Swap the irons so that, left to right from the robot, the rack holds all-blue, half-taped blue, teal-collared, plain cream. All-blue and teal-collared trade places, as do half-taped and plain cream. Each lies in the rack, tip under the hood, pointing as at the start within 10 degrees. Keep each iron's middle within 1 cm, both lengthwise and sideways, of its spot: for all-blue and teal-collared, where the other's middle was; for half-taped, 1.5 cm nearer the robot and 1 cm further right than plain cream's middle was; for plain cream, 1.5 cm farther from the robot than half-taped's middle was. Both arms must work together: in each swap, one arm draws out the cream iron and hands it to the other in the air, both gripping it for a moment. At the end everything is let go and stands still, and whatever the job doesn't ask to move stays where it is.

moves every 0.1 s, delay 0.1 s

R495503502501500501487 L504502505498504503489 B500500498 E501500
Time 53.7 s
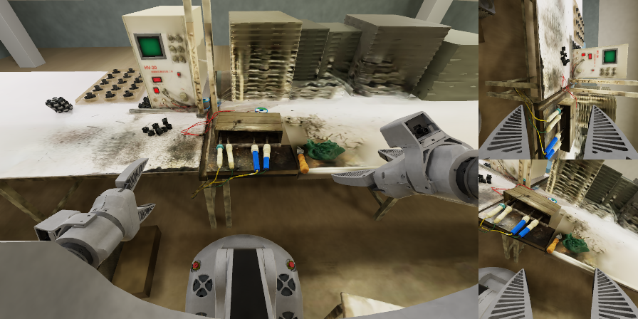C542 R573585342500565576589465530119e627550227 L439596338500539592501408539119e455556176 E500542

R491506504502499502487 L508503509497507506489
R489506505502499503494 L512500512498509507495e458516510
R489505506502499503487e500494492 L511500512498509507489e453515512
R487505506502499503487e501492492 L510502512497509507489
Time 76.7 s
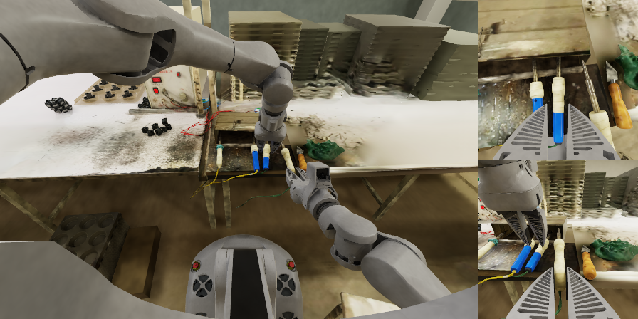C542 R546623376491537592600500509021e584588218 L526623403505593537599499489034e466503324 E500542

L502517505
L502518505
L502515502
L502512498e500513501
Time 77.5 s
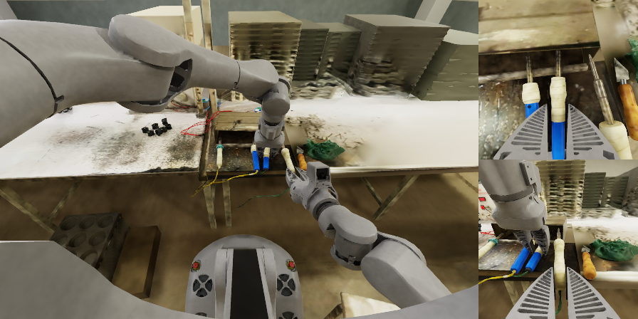C542 R546623376491537592600500509021e584588218 L527633406505593536599500488034e471512323 E500542

L502501499500501500466
L502501498500501500466
L501501498500500500474
L501500499500500500475
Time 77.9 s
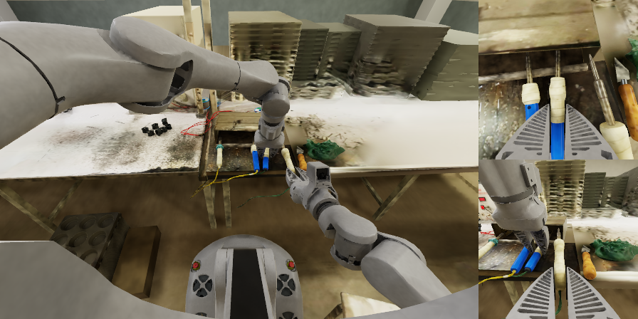C542 R546623376491537592600500509021e584588218 L527633406505593537599500488026e471512323 E500542

L501500499499500500475
L501496495
L501491491
L500488489
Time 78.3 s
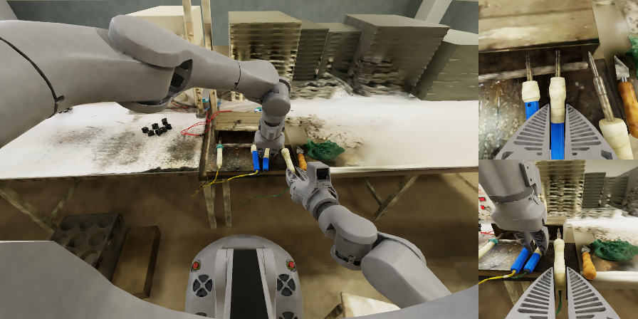C542 R546623376491537592600500509021e584588218 L527633404504593536599500487026e470511324 E500542

L498487491
L498488490
L498488490
L498489489
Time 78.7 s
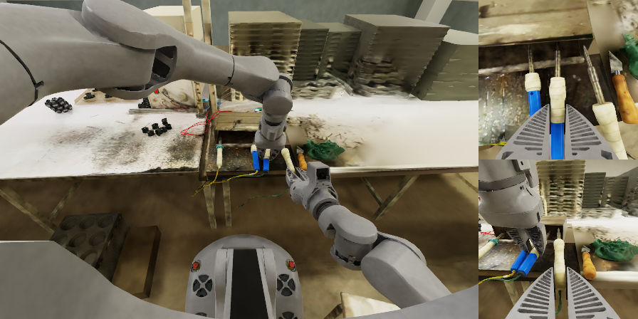C542 R546623376491537592600500509021e584588218 L526629399504593536599500487026e464506325 E500542

L498489490
L498489489
L498488489
L499492495e497488499
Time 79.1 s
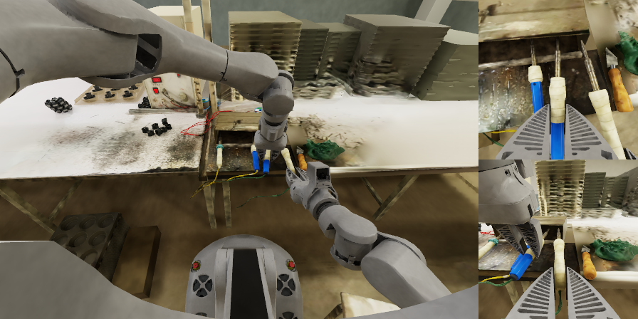C542 R546623376491537592600500509021e584588218 L525626393504593536599500487026e459503325 E500542

L500495501e501492499
L502496503
L502498501
L502498501
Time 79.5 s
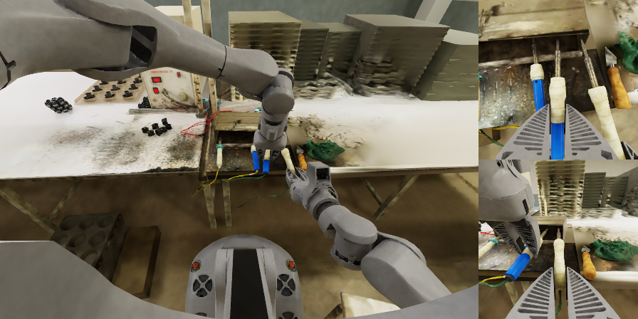C542 R546623376491537592600500509021e584588218 L525624392504593536599500487026e459501325 E500542

L501498501
L501498501
hold
hold
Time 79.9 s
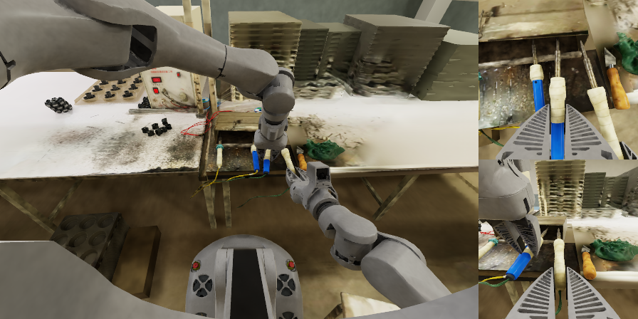C542 R546623376491537592600500509021e584588218 L525624393505593536599500488026e458500325 E500542

hold
R496500502 L494500501
R493501504 L488500501500499500490
R492501505 L487500501
R493502505 L486500501501499500490
R491502506 L485501502
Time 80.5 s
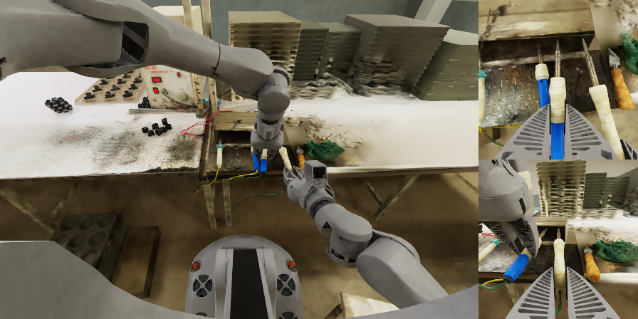C542 R543623377491537593600501510021e583589219 L522624392505593536599499489026e455499325 E500542

R493502505499501499490 L487501503501499500490e495493499
R493502505 L486500503e496492499
R491502506 L487498501500499500490
R492502505500501499490 L488499500
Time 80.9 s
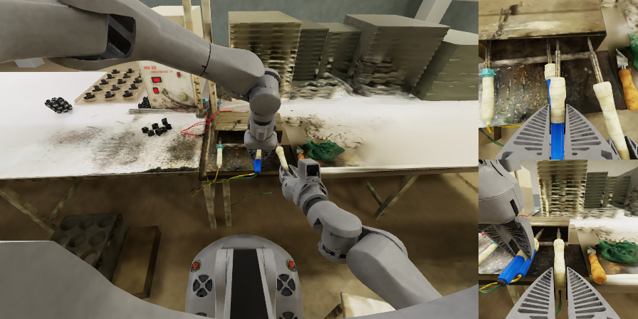C542 R540623379492537592600500509021e580590222 L516624393504593537600499490026e452497325 E500542

R492501505 L487501500500499500490
R491502505 L485501500500498500490
R493502505 L487500501
R492502505500501500490 L487500502
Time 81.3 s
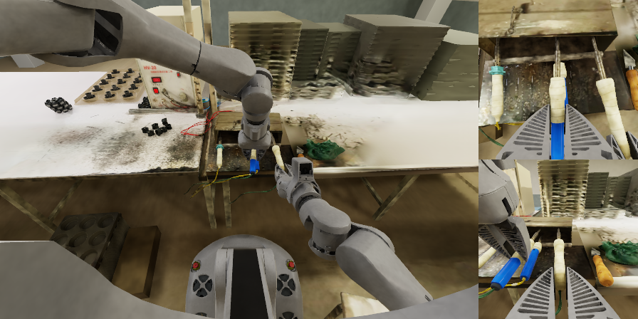C542 R536623381493537593600500508021e577592224 L511624393504593536600499493026e448496325 E500542

R491502506 L484501502500499501490
R492501505 L486501502
R493500506500501499490 L487500501
R491502506 L485500502501499500490
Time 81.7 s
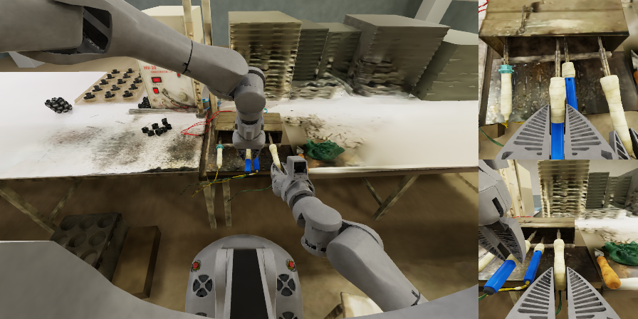C542 R533623383493537593600501507021e575593226 L507624393503593536600499494026e445495325 E500542

R492502506 L487500502
R494502507 L486500502e495494498
R494503508499501499490 L485500502500499501490e495494498
R494503508 L488498502
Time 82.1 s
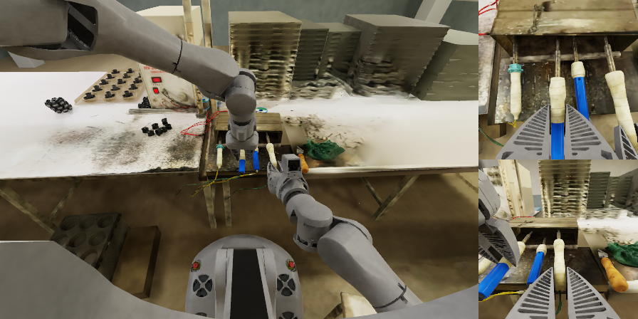C542 R531624385494537593600500506021e572594229 L501624393502593536600499496026e442494324 E500542

R495503509 L488500500
R496504509 L485501499500499500490
R496503508 L487501500
R497503509 L487501504
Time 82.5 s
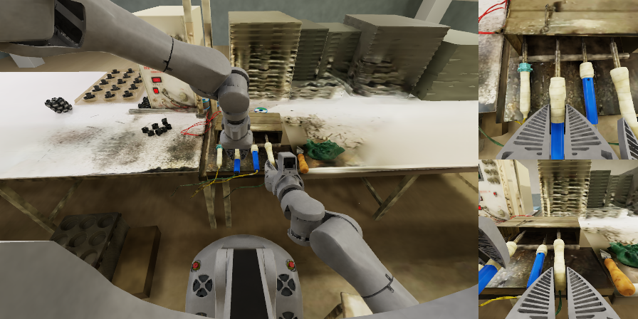C542 R529625388495537593600500505021e570595233 L496624393501593536600499498026e439493324 E500542

R497504510 L486502506501499500490
R497503509 L488503504
R497502509 L492504507
R497503511 L493506511
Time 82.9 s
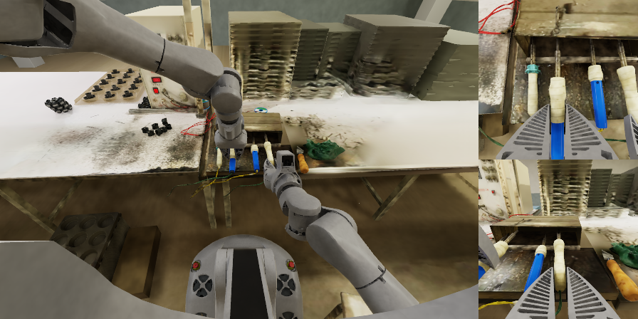C542 R529626392495538592600500505021e569596236 L492624395501593537600499499026e437493324 E500542

R497502509 L494507509
R497502509 L496508508
R496504510 L498509510
R497503509 L499509508
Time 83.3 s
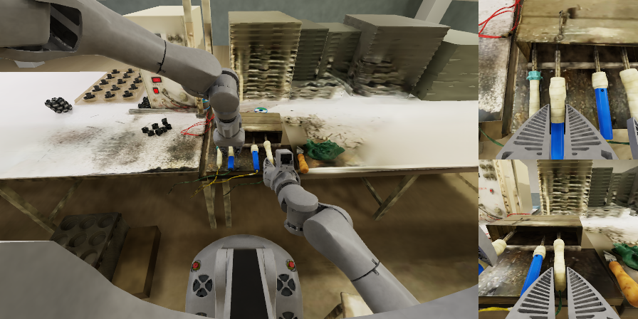C542 R529628395495538592600499505021e568596238 L491626400501593537600499500026e438495324 E500542

R497503508 L499511507
R497505509 L499513508
R497505508 L499512506
R497503505 L498510501
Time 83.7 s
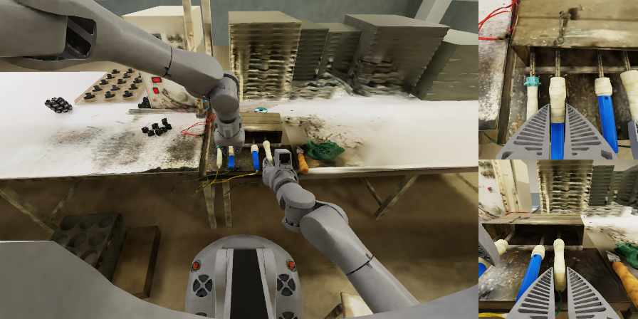C542 R529630398495538592600500505021e567596241 L491629403501593537600498500026e440498325 E500542

R497503502 L498509499
R497504501 L498508499
R497504501 L498508499
R497502501 L498506499
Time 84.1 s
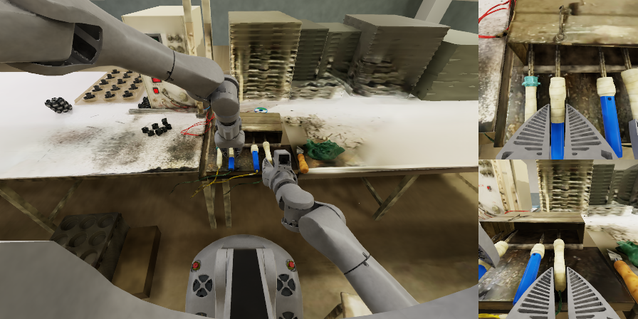C542 R529632399495538592600500505021e567596242 L491631404501593537600499500026e441499326 E500542

R497500501 L498504499
R497499501501500500514 L499503500500500501514
R497499500501500500510 L499502500500500501508
R499500500500500500509 L498502499500500501507
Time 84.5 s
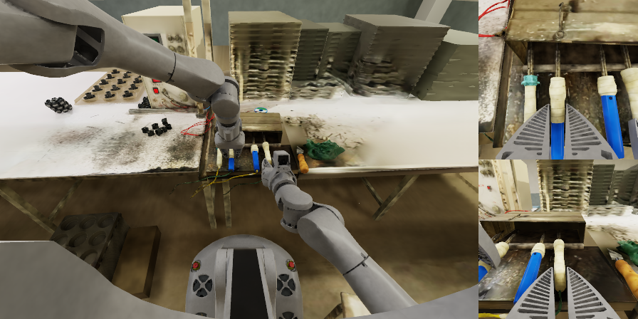C542 R529632399495537593600500505025e567596242 L491632404501593537600499499030e442500326 E500542

L498502499
L499502499
hold
R500497496 L499495499
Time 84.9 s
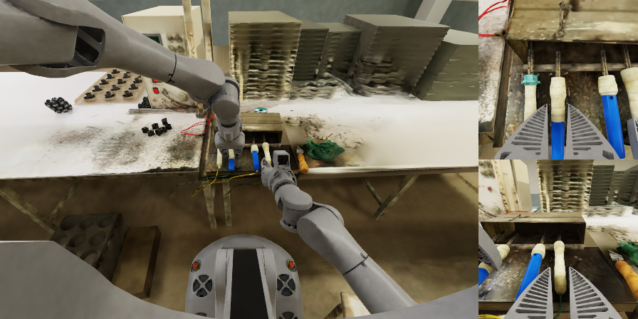C542 R528632399495537593600500505029e567596241 L491632403501593537600499500033e442500326 E500542

R500493492 L499489497
R501495492 L500488498
R502497491 L500486498
R503495490 L499485497
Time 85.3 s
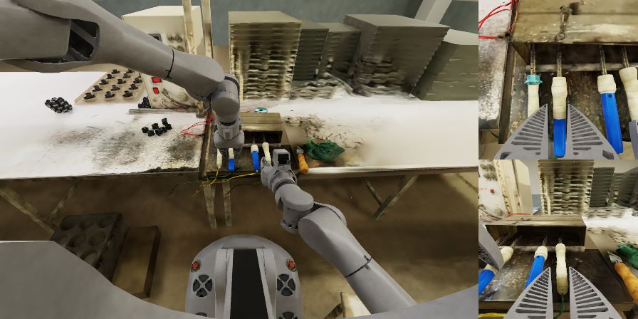C542 R528629397495537593600500505029e567596240 L490629402500593537600500499033e441498325 E500542

R503496491 L500487498
R503496492 L497488498
R503494491 L494488497499499499500
R503495492 L495490497
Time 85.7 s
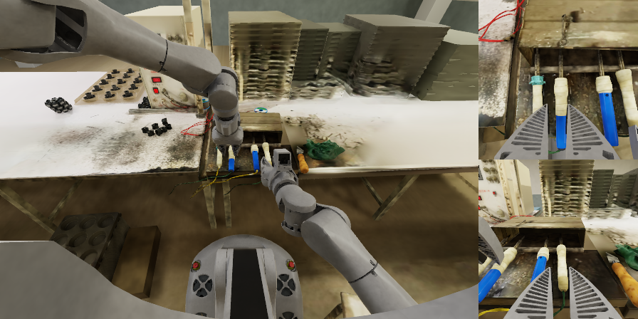C542 R527626394495537593600500506029e568596238 L489625402500593537600500500033e438495324 E500542

R502496492 L493491496500498500500
R501495491 L491491495
R500496492 L492492497
R499496492499500500505e505499497 L490492498499498499500
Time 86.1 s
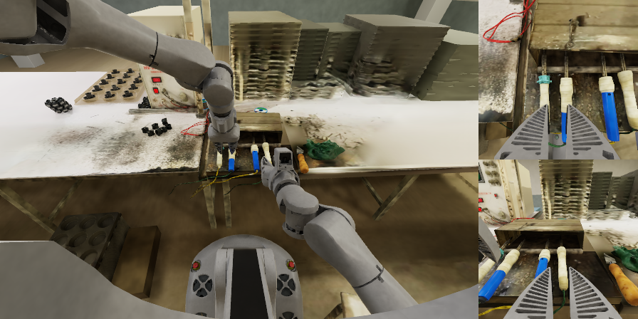C542 R527623391495537593600500505029e568596235 L486622400500593537600500501033e435492323 E500542

R497495490499500500505e505499496 L489492497
R497496492 L491494497500498500500
R497497491 L491494496
R497495490 L489492496500498500500
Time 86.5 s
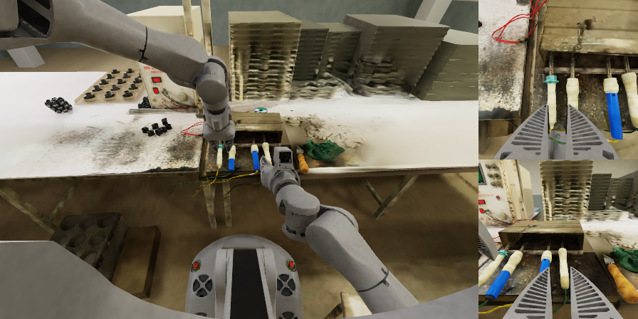C542 R526620388495537593600500505033e569596234 L482619399499593537600500503033e431490322 E500542

R497496491 L490492498
R499500495 L496495499
R500503497
R500503498
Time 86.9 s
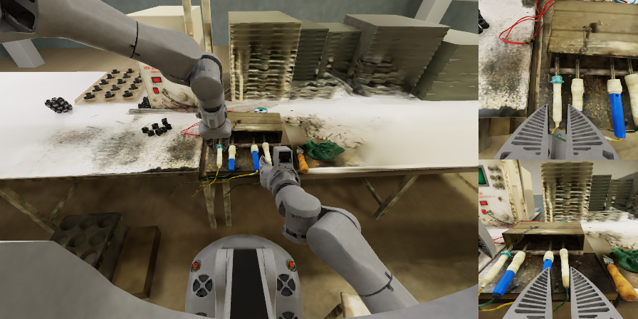C542 R525618386495537593600500505033e569595233 L479617399498593537600500505033e429488320 E500542

R500502498
R501502498
R501502498
R501502499
hold
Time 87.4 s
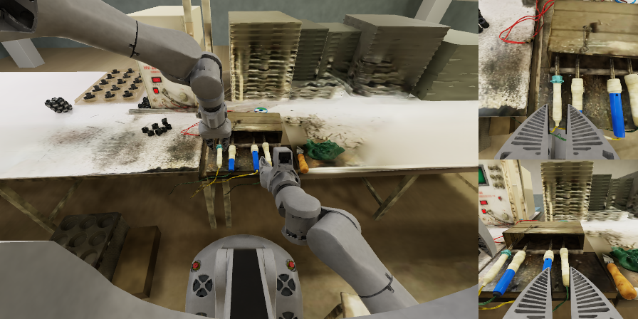C542 R525618386495537593600500505033e569595232 L479617398499593537600500505033e429489320 E500542

hold
R498501495 L500504505
R495501491 L499508509
R495500492 L500509507
R496498492 L500509507
R495498491501501500500 L500510510
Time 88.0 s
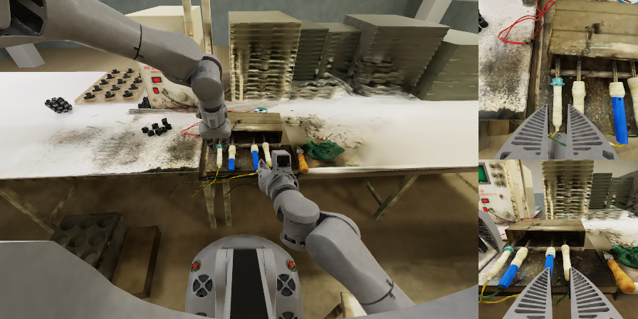C542 R524619383495538592600500505033e569595230 L478619401499593537600499506033e431490321 E500542

R496498493 L499509508
R496498493 L499510508
R495497491 L500511510
R495497493500501501500 L500509507
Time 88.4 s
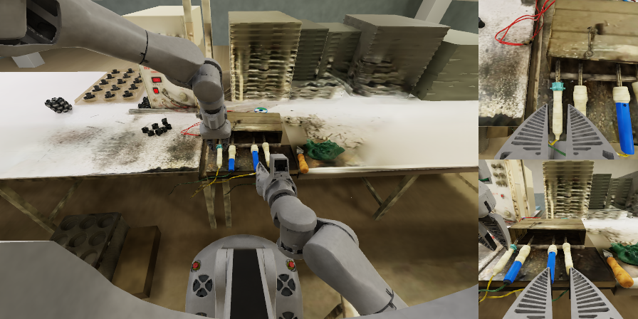C542 R522619379496538592600499505033e568594228 L478622405499593537600499506033e433493323 E500542

R496497493e492498492 L500510506
R494498491 L500512508
R493501491 L499511506
R495499492500501500500 L500511505
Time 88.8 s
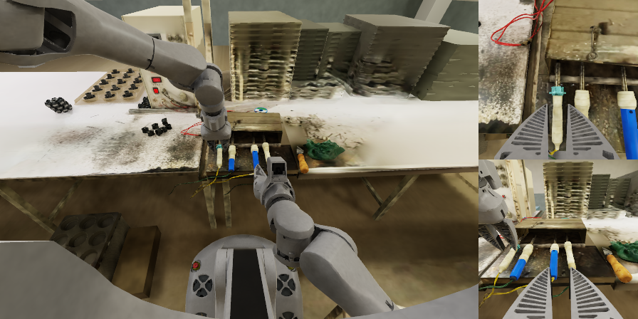C542 R520619375497538592600500504033e567594224 L478626408499593537600499506033e435496324 E500542

R495498490 L500513506
R495498493 L500512504
R495498492 L500510501
R494497490e490496487 L500510500
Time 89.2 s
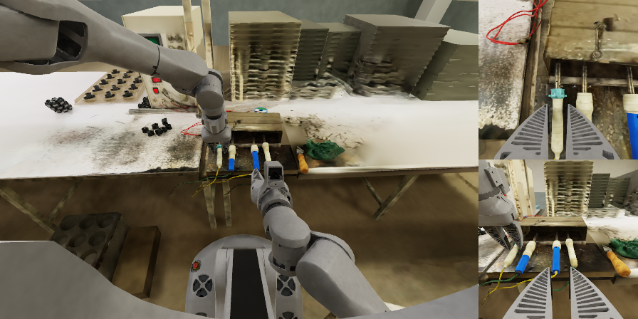C542 R518620372497539592600499503033e566593222 L478630409499593537600499506033e437499325 E500542

R496497493e489496488 L500507500e498508501
R494499492500501501500 L500505501e497508501
R494499490 L499506501
R496499493 L498505500
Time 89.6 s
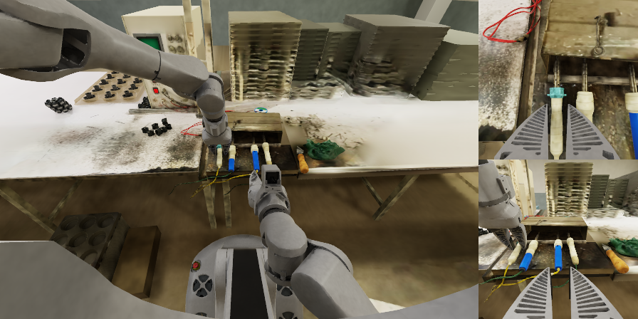C542 R516619368498538592600499503033e563591218 L478632409499593537600499505033e437501325 E500542

R499497499 L500502501
R500496501e492498496 L501502501
R500497501e493498496 L501502501500501500467
L501501501500501500467
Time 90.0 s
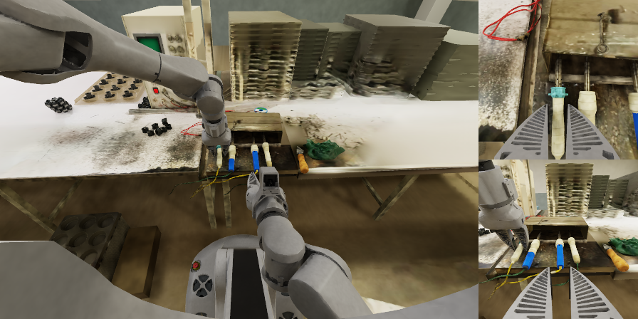C542 R515619366498538592600499503033e562591216 L478633409498593537600499506027e437502326 E500542

R502498502 L501500501500501500480
R502498502 L501500500500500500480
R501498502 L501500500500500500480
L500496496
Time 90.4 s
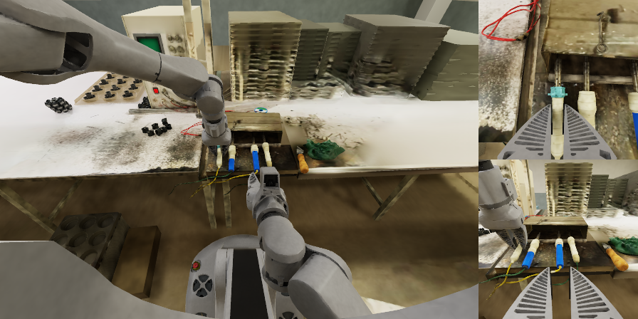C542 R516619366498538592600499502033e562591215 L478633409499593536600499505021e437502325 E500542

L500491492
L500490494
L500490494
L500491490
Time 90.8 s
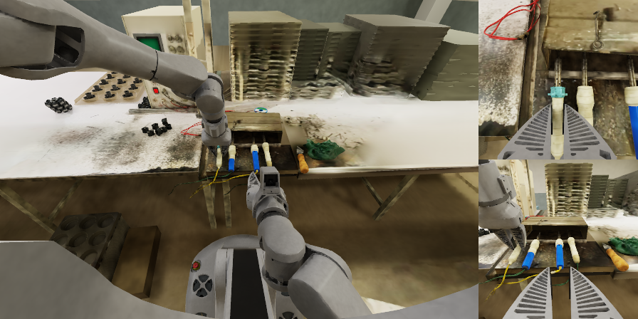C542 R516619367498538592600499502033e561591215 L478631406498593536600500504021e435500325 E500542

L500492491
Re494498497 L500492491
Re494498497 L500492489
R499503498 L499493491
